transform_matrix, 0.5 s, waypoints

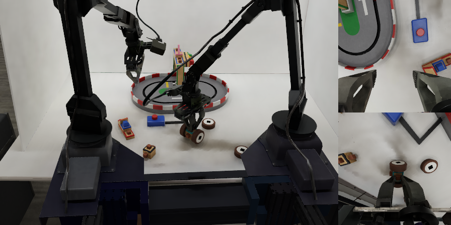R 175 -27 63, 1 -2 -100, 65 -76 2, 13. L 347 161 183, 18 -7 -98, -97 16 -19, 59. Camera -723 124 713, 84 -6 -55, -7 -100 0
right matrix: 0.761 0.649 0.012 0.175 0.649 -0.761 -0.019 -0.027 -0.003 0.022 -1.000 0.063; gripper: 0.013
left matrix: -0.168 -0.969 0.179 0.347 -0.985 0.157 -0.073 0.161 0.043 -0.189 -0.981 0.183; gripper: 0.059

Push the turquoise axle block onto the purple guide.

right matrix: 0.924 0.383 0.004 0.252 0.383 -0.924 -0.019 -0.083 -0.004 0.019 -1.000 0.124; gripper: 0.000
left matrix: -0.168 -0.969 0.179 0.346 -0.985 0.157 -0.073 0.161 0.043 -0.189 -0.981 0.183; gripper: 0.060
